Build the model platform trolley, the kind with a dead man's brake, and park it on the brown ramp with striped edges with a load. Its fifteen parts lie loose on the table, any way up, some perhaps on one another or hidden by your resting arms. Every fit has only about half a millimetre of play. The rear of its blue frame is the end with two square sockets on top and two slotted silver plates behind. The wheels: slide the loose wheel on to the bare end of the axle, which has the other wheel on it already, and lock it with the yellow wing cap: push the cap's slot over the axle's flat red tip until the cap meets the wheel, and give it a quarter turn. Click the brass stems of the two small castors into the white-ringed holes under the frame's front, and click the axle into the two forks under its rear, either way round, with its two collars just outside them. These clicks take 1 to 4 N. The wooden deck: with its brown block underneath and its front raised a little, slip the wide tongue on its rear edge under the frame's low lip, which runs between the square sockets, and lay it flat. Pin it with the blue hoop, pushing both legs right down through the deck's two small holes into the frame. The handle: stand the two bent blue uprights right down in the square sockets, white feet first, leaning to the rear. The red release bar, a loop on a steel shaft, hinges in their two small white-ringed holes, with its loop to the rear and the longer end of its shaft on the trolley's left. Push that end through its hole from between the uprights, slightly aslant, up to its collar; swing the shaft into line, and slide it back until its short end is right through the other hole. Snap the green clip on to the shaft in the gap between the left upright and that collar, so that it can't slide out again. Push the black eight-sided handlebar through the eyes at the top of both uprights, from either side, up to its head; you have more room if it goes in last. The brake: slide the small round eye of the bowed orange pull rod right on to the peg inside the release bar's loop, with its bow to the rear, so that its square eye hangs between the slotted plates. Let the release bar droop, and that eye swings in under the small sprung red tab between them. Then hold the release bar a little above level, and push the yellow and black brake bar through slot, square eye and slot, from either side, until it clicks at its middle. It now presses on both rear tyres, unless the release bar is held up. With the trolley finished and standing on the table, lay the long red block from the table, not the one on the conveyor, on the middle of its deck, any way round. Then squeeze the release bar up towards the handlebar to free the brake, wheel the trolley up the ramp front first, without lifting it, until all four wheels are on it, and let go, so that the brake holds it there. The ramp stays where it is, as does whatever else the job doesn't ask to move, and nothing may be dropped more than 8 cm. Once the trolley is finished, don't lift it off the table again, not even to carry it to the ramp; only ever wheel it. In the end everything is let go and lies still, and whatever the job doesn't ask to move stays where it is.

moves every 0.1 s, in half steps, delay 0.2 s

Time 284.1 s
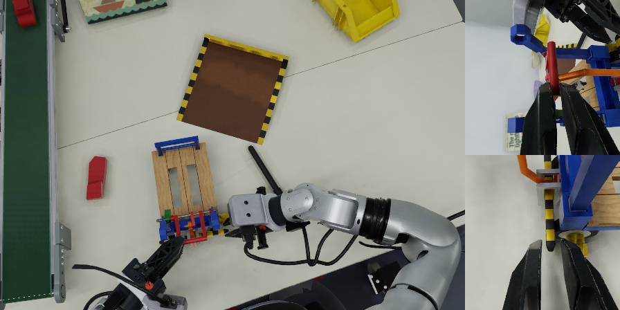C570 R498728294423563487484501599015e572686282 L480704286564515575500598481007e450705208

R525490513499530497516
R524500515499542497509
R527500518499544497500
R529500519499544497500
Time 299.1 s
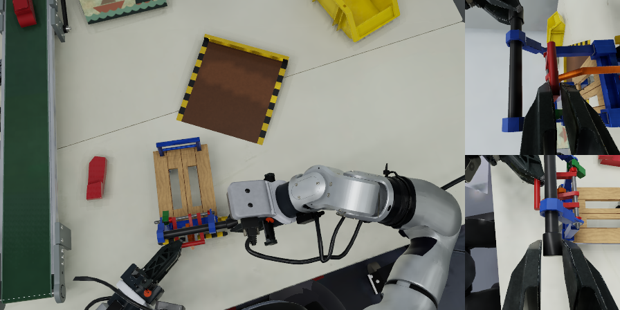C570 R498699290429569487484503599015e567674289 L480705286566502575499600498007e454708208

R484502497
R481500493e487490508
R483500494e489488507
R491500497
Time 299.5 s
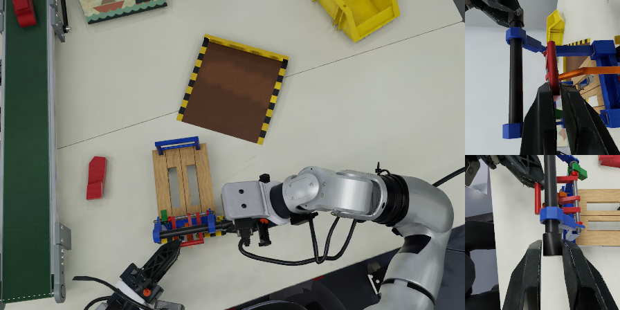C570 R496700289429569487484503599015e565674290 L479705286565502576499600498007e454708208

R494500498
R496500499
R496500499
R496500499
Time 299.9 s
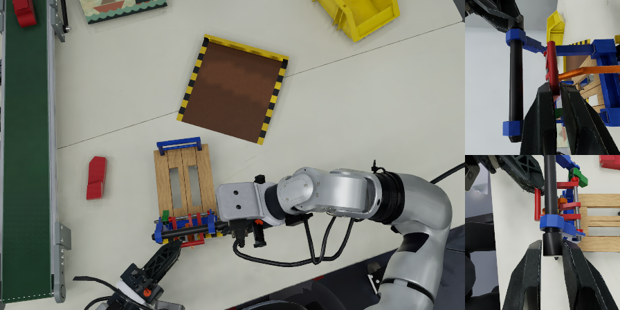C570 R495700289429570487485503599015e565673290 L479705286565502576499600498007e454708208

hold
hold
hold
hold
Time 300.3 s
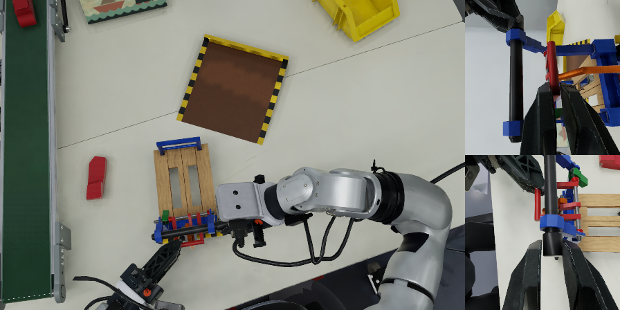C570 R495700289429570487485503599015e565673290 L479705286565502576499600498007e454708208

hold
R498500499508500503490
R500500500516502503490
R496500501513502505490
R492500499506502502490
R493500502
R496500501
